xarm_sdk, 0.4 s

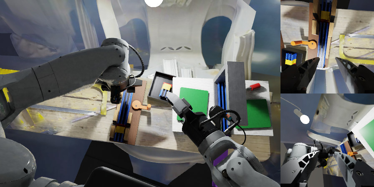R 312 16 238, 54 76 -36, -6 -38 -92, 46. L 334 188 77, 0 0 -100, -29 96 0, 46. Camera 88 22 992, 27 10 -96, 35 -94 0
right.set_servo_cartesian([311.9, 15.6, 238.5, -111.1, -9.2, -31.7])
right.set_gripper_position(494)
left.set_servo_cartesian([333.6, 188.5, 77.1, 179.7, -0.1, -163.0])
left.set_gripper_position(496)

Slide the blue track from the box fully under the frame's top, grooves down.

right.set_servo_cartesian([307.4, 11.4, 242.5, -109.3, -6.3, -33.8])
right.set_gripper_position(499)
left.set_servo_cartesian([335.2, 169.7, 78.0, 180.0, 0.1, -167.3])
left.set_gripper_position(483)
